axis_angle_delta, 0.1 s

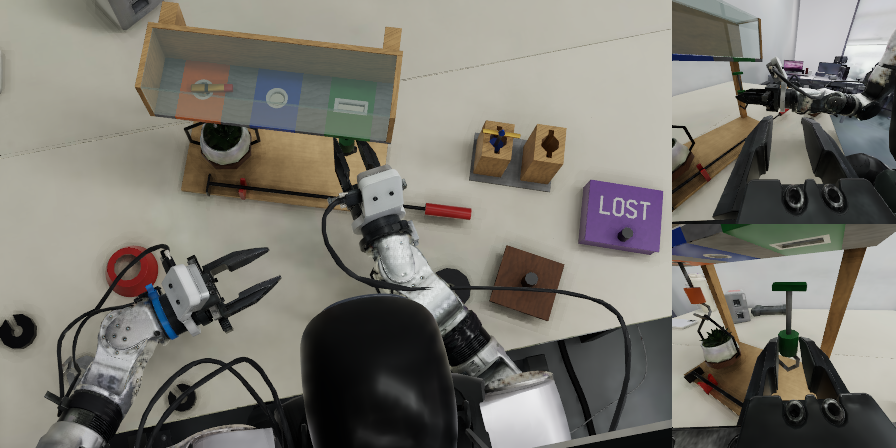R 361 -29 115, 98 19 -2, 19 -98 -1, 20. L 214 89 149, 31 -95 0, -95 -31 1, 29. Camera -5 42 1085, 27 -4 -96, -16 -99 0

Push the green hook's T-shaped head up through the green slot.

right position: 0.6 -0.1 0.2; rotation: -0.10 -0.10 -0.99 4.6; gripper: 0.0
left position: 0.0 0.0 0.0; gripper: 3.0
